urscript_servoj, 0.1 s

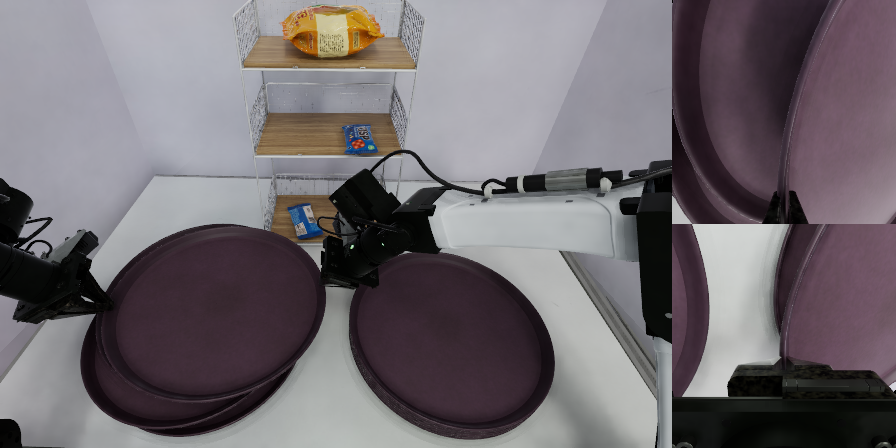R joints 51 118 89 -27 -10 49, 306 25 110, 21 54 -81, -15 84 52, 5. L joints 12 69 46 -57 28 -5, 227 366 137, 25 -41 -88, 18 -87 46, 5. Camera -84 5 589, 75 0 -66, 1 -100 1
servoj([0.8853, 2.0656, 1.5612, -0.4673, -0.1777, 0.8568]) # right
rq_move(243) # right
servoj([0.2085, 1.2012, 0.8105, -0.9970, 0.4937, -0.0829]) # left
rq_move(241) # left

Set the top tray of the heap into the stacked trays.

servoj([0.8618, 1.8880, 1.4193, -0.4418, -0.1366, 0.8525]) # right
rq_move(255) # right
servoj([0.0708, 1.2082, 0.8708, -0.9463, 0.4865, -0.2150]) # left
rq_move(255) # left
